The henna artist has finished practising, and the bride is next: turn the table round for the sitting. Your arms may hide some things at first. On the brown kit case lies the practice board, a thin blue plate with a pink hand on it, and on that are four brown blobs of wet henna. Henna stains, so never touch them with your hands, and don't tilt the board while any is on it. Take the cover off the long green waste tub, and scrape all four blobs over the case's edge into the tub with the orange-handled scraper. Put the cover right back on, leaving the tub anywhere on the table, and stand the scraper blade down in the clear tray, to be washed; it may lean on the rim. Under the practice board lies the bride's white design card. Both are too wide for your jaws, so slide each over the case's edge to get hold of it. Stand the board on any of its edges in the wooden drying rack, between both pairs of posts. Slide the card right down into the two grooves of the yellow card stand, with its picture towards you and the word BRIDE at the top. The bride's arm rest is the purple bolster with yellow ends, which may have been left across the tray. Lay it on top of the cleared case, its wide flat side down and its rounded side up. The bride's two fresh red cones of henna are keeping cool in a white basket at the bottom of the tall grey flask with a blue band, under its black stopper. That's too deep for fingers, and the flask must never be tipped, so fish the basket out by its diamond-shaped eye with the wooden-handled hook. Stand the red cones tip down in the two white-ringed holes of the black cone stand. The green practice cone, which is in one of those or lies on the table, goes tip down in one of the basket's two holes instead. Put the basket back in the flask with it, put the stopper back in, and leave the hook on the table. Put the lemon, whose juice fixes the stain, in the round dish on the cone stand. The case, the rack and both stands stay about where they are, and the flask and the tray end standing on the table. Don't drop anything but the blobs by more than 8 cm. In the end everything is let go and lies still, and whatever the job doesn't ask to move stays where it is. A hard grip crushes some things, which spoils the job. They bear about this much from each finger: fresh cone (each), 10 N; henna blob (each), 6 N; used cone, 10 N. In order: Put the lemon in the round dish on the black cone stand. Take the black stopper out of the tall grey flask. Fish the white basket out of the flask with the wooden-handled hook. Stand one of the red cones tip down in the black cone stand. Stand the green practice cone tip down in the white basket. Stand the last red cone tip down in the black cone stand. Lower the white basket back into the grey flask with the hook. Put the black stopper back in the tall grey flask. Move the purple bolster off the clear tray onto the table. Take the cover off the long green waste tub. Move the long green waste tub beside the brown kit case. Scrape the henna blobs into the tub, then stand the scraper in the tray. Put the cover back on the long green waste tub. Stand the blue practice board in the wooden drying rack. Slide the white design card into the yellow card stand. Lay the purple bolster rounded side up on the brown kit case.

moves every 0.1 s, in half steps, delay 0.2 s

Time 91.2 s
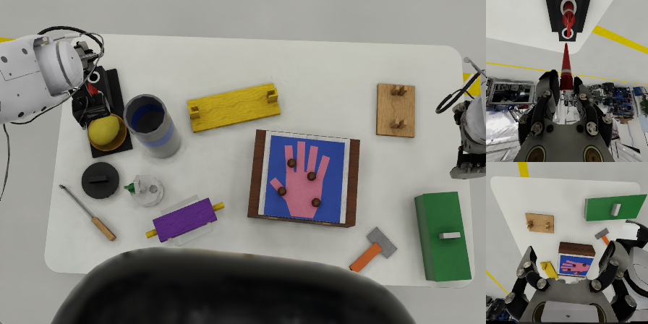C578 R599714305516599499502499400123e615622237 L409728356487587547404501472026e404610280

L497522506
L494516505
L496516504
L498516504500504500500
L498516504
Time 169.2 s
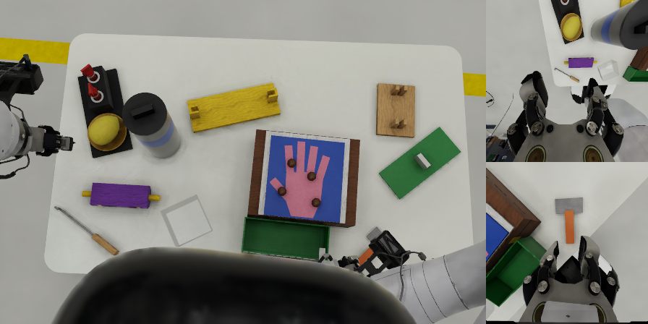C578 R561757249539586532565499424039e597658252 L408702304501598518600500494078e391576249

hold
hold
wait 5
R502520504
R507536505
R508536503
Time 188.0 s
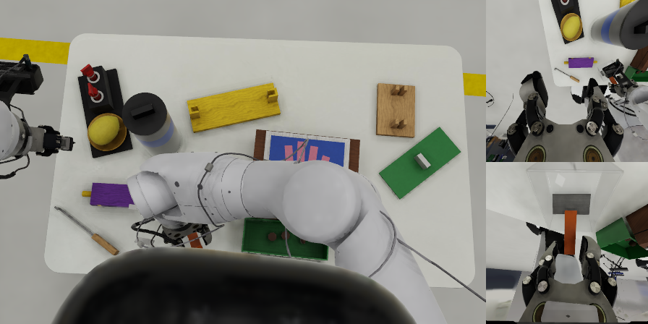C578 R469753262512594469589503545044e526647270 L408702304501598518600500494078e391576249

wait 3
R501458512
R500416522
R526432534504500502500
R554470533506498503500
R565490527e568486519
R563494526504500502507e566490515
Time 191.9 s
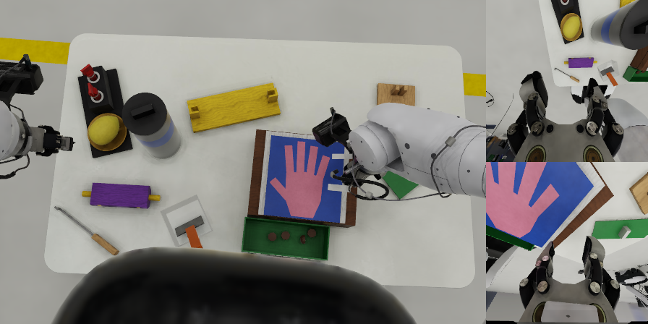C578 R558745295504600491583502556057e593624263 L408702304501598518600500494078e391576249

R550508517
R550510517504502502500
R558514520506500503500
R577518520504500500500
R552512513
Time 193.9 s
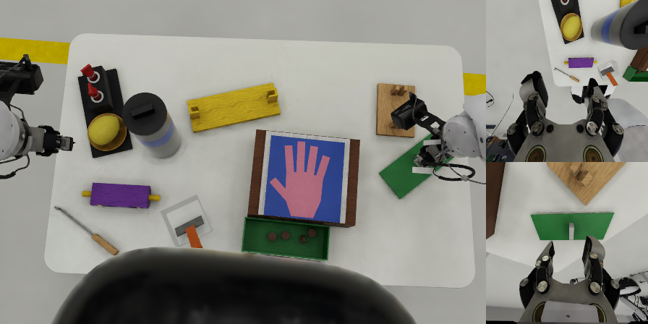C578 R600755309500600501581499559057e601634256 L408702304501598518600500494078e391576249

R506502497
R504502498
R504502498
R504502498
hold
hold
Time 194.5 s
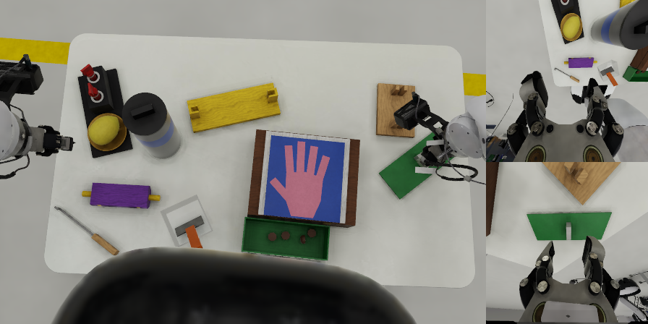C578 R601756309500600502581499559057e601635256 L408702304501598518600500494078e391576249

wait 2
R500520498
R500538498500498500500
R497540494
R496532498
R496524502
R494520503
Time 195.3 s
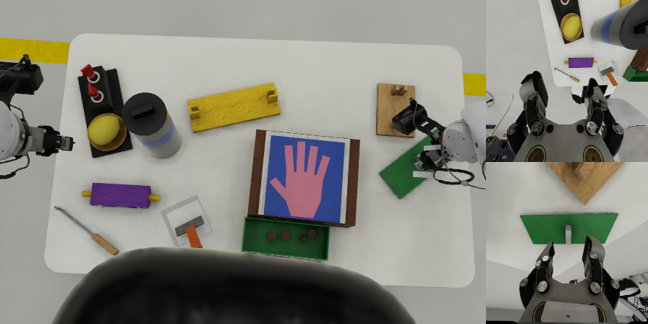C578 R602763308501600502580498560057e599639257 L408702304501598518600500494078e391576249

R494516503
R494514503
R494512505
R494514503
R494514503
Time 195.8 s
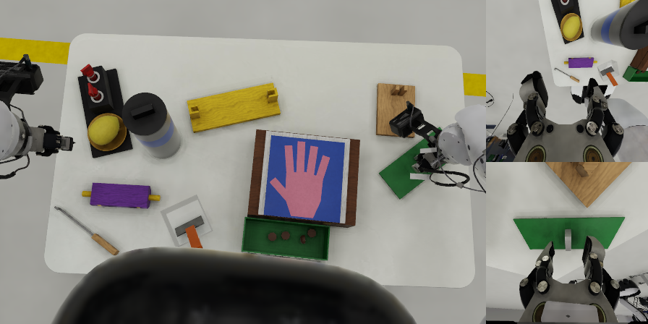C578 R602767308501600502580498560057e597643258 L408702304501598518600500494078e391576249

R494508503500500502460
R494502505500500502460
R494500505500500502460
R494500503500500500474
R494500503500500500489
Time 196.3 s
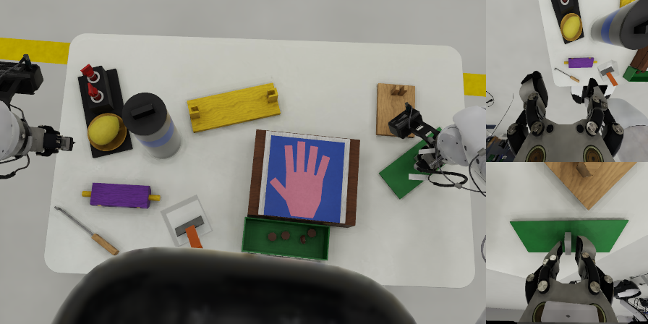C578 R602769308500600501580499560012e596645259 L408702304501598518600500494078e391576249

R494500503500500500489
R496500502500500500489
R496500502
hold
hold
hold
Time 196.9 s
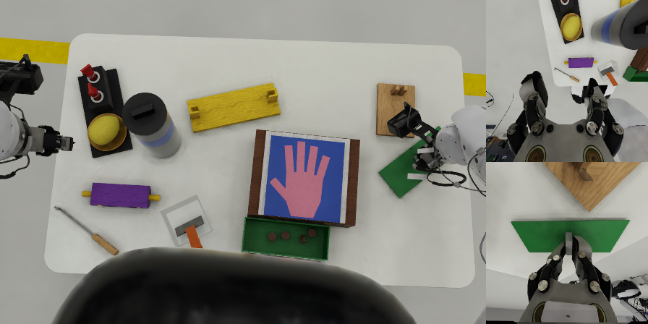C578 R601769308500600501580499560012e597643258 L408702304501598518600500494078e391576249

hold
R500450500500504500490
R500400500500508500490
R501378508504514502490
R496382502504518502490
R472410485502520502490
R451432475502520502490e535464454
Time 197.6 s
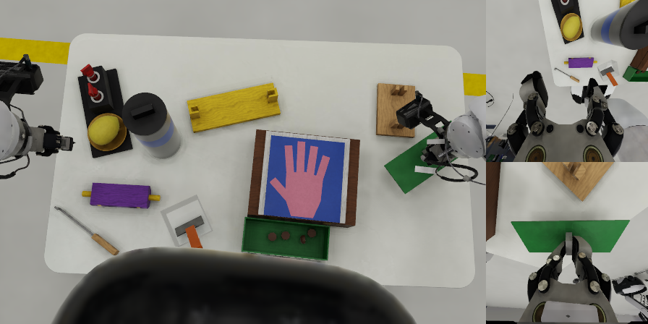C578 R600749308501600501585499552012e604631253 L408702304501598518600500494078e391576249

R438466462500514502490e526484463
R434486465500512502490
R434494461500512502490
R455494477500506502490
R455496477500506502490
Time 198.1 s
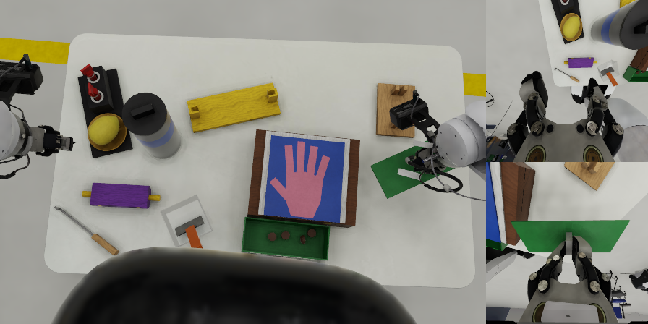C578 R587740299501600501592498538012e609624246 L408702304501598518600500494078e391576249

R447496471502510500490
R434498463500510502490
R453498475500506502490
R453498475500506502490
R444498468500510500490e504514498
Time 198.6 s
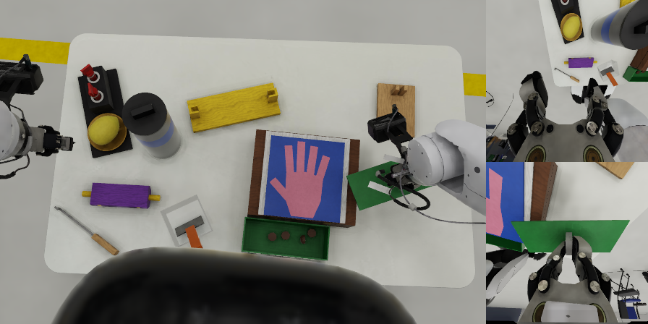C578 R574740292501600501595499532012e610624246 L408702304501598518600500494078e391576249

R432500461500510502490e502518500
R451500471500506502490
R453500471500506502490
R444498468500510500490
R433500459500510502490
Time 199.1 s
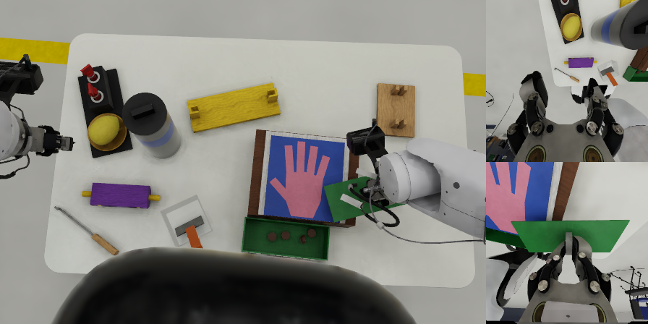C578 R562740285502600502598498522012e609627246 L408702304501598518600500494078e391576249

R451500473500506502490
R451500471498506502490
R443498470502510500490
R431500459500508502490
R451500469498504502490
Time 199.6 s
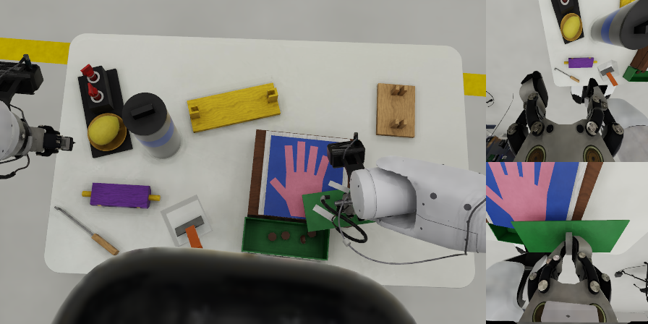C578 R549740277502600502599498512012e607631250 L408702304501598518600500494078e391576249

R451500471500506502490
R443500470502510500490
R431500457498510502490e437468567
R459498476
R459498476502502498490
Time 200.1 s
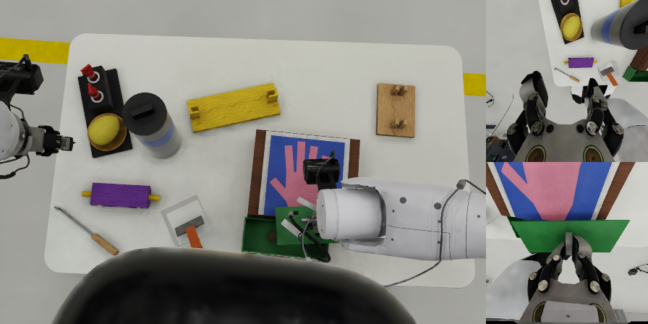C578 R534740267500600500600500501012e600635256 L408702304501598518600500494078e391576249

R448500467502510500490
R438500460500508500490e442508540
R455500471e451500533
R470520487502502500490
R485536494502506500490
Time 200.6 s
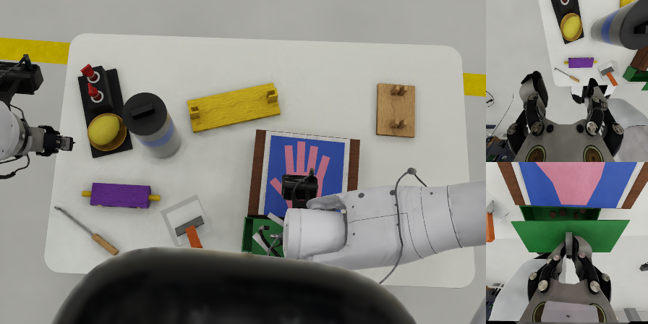C578 R522740260501600500600499495012e588635266 L408702304501598518600500494078e391576249

R489540491500508500490e466512518
R491532495500508500490e462496520
R498520502
R503516506
R503516506e471482515
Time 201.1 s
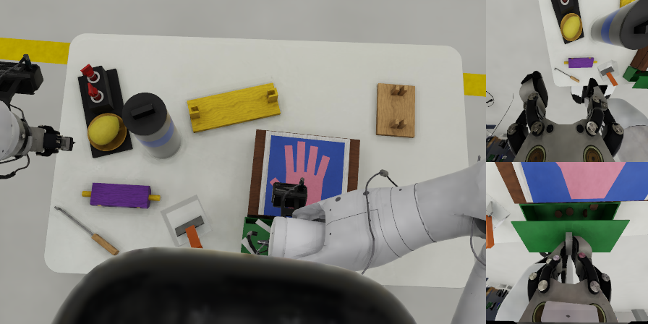C578 R519748259501600501599499490012e580637270 L408702304501598518600500494078e391576249

R502518504e464474518
R507514509
R507514509
R503514508e477488508
R502512504e471484511
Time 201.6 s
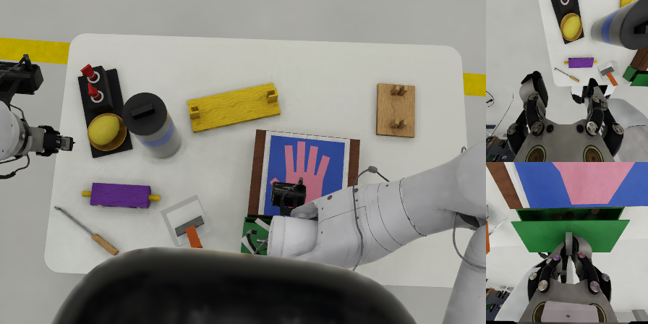C578 R519751260501600501599499490012e575634273 L408702304501598518600500494078e391576249

R505504506
R505500506
R502500504
hold
hold
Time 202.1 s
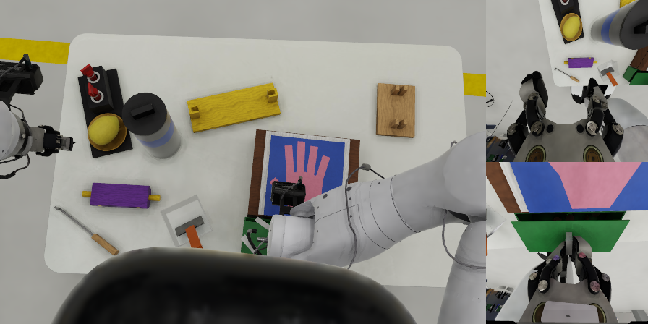C578 R519753260501600501599499490012e572633274 L408702304501598518600500494078e391576249

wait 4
R501500508
R499500514
R500500518
R501504510e485488506
R500510504e481492506
R502512500
R502512498
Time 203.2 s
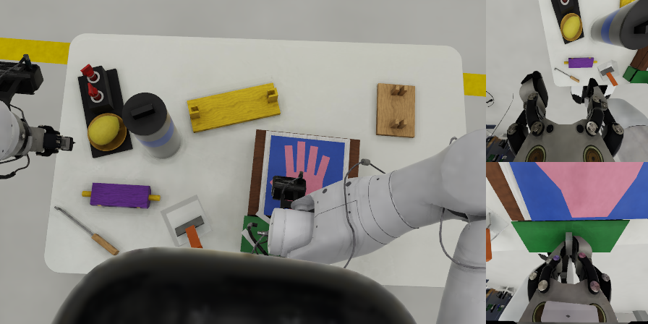C578 R519754263501600501599499489012e570632274 L408702304501598518600500494078e391576249

R500508496498500500517
R500504496498500500517
R500502498500500500513
hold
hold
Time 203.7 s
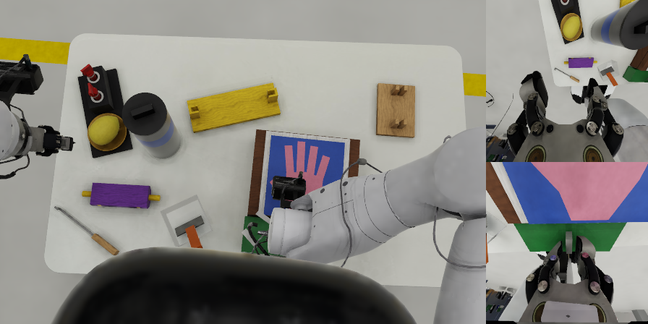C578 R519755263501600501599499489027e569631275 L408702304501598518600500494078e391576249

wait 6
R502470502
R502440502500500502500
R503432508
R521452512510506515500
R538470516515510525500
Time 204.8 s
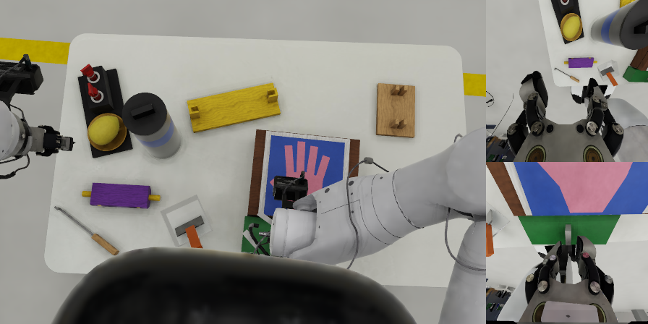C578 R520747262501600501599499490027e574626273 L408702304501598518600500494078e391576249

R551484511510514521500 L528510495500500498490
R545490509510512519500 L555520488502500496490
R541492510510512519500 L570528481502502496494
R529494505505508512500 L545520485
R529496507505508512506 L545518485500502496489
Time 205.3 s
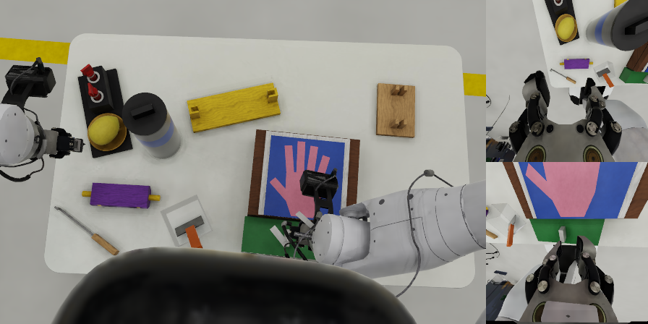C578 R528742266480597513596522483027e590620264 L417705302502598519600499495069e392578252

R529492509508508517506 L557522486502500496489
R541494508508512517500 L570528479499502494493
R529496507505508512500 L547520485
R529496507505508512500 L545518485500502498489
R532494513510508517500 L557522486504500498489
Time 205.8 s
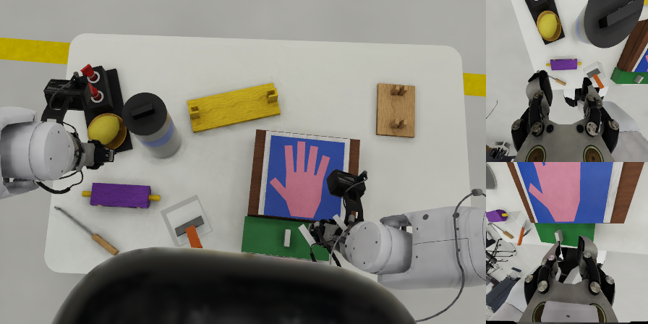C578 R535741267469593520591535479032e601619255 L430710299506598520600495494058e393582258

R543496512510512517500 L570528479502502496493
R531498509507508509500 L544520483
R529496509507508511500e532504456 L545520485500502496489e505528526
R532492513510508517500e536506444 L559524488502500496490e510536533
R544496514510512517500 L571528483499502494494
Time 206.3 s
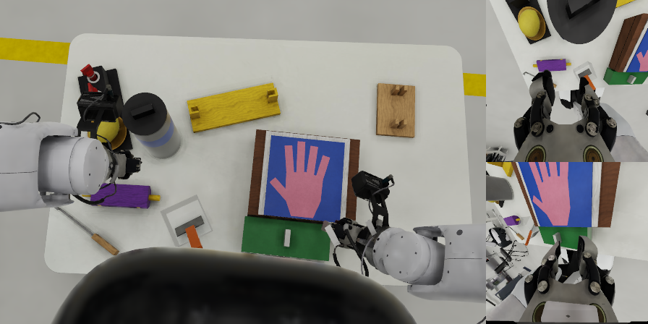C578 R540739269457585529584550478032e609619245 L442715297508597523600494494044e397588266

R531498509505508510500 L545518487
R529498509505508512500 L544518493502502498500
R530494513510508517500 L558522498504500498500
R544498514510512517500 L570528493502502496500
R529500509507508511500 L544518495
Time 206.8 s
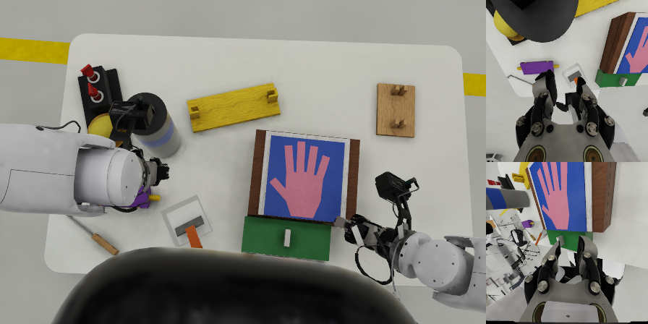C578 R547738271447576539574563477032e615621235 L457720294511596524599490493038e402596273

R527502509507508511500 L544518497500502496500e516534520
R528500513510508517500 L557522504502500496500e527544527
R537506512510510517500 L570528501502500496500
R525506507505506510500 L544518499
R521508510505506512500 L544518501502502498500
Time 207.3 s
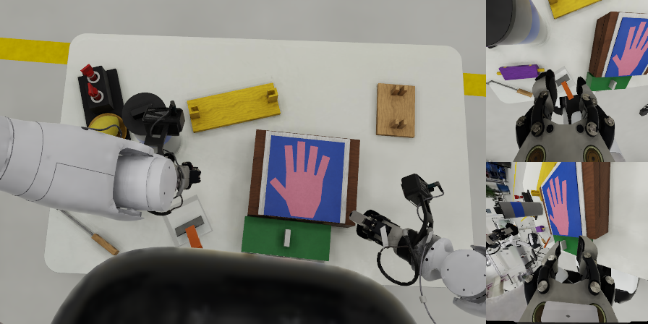C578 R554737274440563549562575478032e619625227 L471726295515596525599487493038e409604280

R522504516510508517500 L557524508504500496500
R532512515510510517500 L571528505
R521510510505506512500 L545518503
R521514512505506510500 L545516505502502496500e521534510
R520512518510508515500 L557522510e527544511
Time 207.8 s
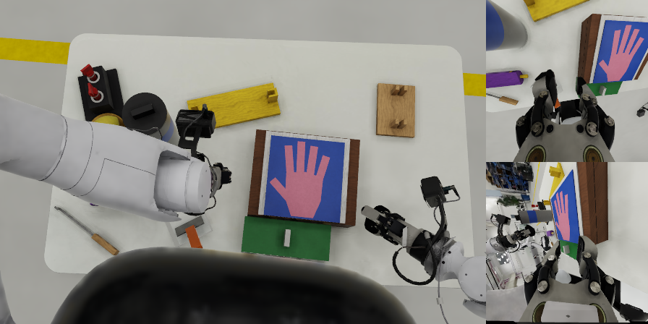C578 R559738277436552556550584480032e619632225 L484730296517595526598484492038e419613285

R524518520510508517500e495548507 L571528509502500496500
R515516508505504512500e499536492 L547518505
R517518512505506512500 L545518503502500496500
R518518520508508517500 L559522510504500496500
R518526520510508517500 L571526509503502494500
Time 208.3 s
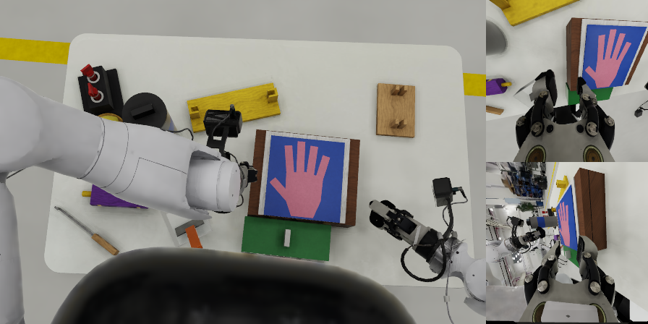C578 R564740281433538563536592484032e618641225 L496735298520594528598482492038e427621287

R513518511507506509500 L547518503
R526520519510512515500e494576420 L543522504
R527526529512512523500 L553530509502500498500
R531526527512514523500e464608407 L547526505
R544536532515520527500e435636402 L522532498
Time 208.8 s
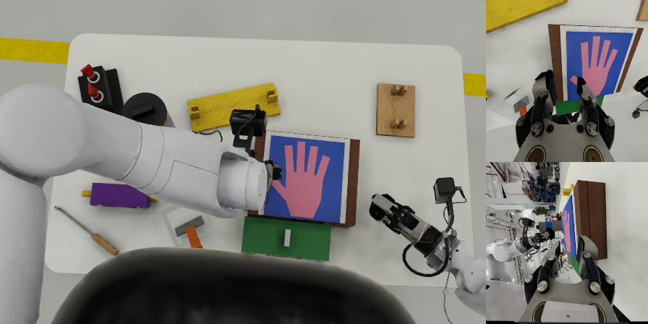C578 R564744285430525567524597490032e615656218 L510742301523592530597479491038e436629287

R553542531515522531500e410648413 L508536499e504536496
R557538522511524525500e415626433 L500530498e498530498
R551536509506524519500e427594451 L500514496
R532530501503518514500e445560474
R505516510503510510500
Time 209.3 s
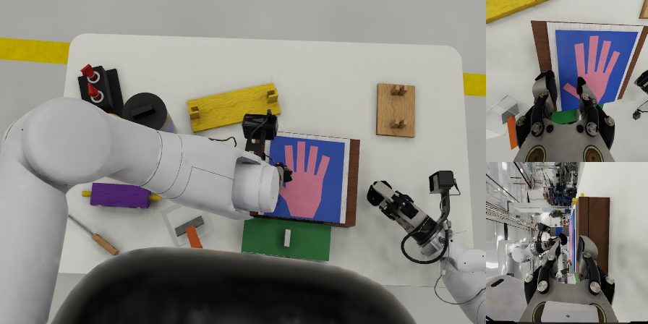C578 R569749292433506574506600498032e605677208 L513748300524592530597478490038e440635286

R496506517505506508500
R491502513
R491500511
R489498507e486512485
R485498508e482514482
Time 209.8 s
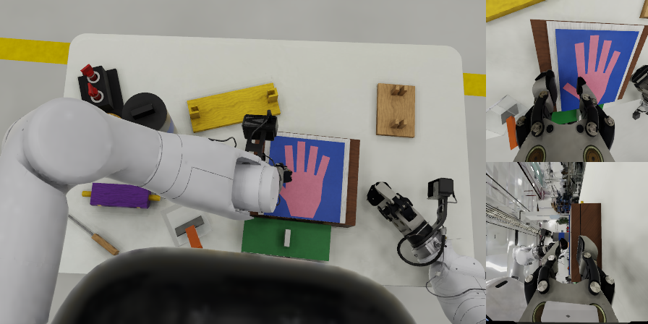C578 R568752293437501577501600499032e597685205 L513748300524592530597478490038e440635286

R489496507
R490498505
R494498503
hold
Re493504493
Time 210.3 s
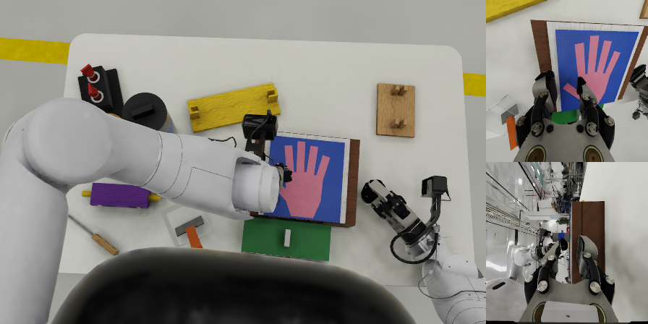C578 R564752294437500577501600500032e594687203 L513748300524592530597478490038e440636286

Re493504495
R504500502
R502500502
hold
hold
